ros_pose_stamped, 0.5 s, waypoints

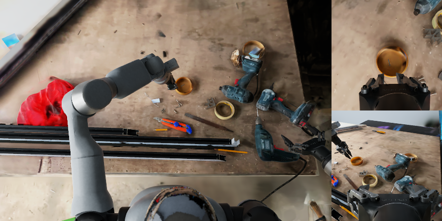R 303 -472 267, 77 30 -56, 36 -93 0, 102. L 605 -51 47, 17 -37 -91, -94 -34 -3, 30. Camera 54 29 1257, 33 -2 -94, -4 -100 1
right_pose: {position: {x: 0.3028, y: -0.4716, z: 0.2670}, orientation: {x: -0.869, y: -0.160, z: -0.460, w: 0.085}}
right_gripper: {position: 0.1018}
left_pose: {position: {x: 0.6048, y: -0.0506, z: 0.0474}, orientation: {x: 0.800, y: -0.563, z: 0.178, w: 0.107}}
left_gripper: {position: 0.0305}

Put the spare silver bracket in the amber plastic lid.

left_pose: {position: {x: 0.5387, y: 0.0468, z: 0.0619}, orientation: {x: 0.700, y: -0.696, z: 0.110, w: 0.115}}
left_gripper: {position: 0.0308}
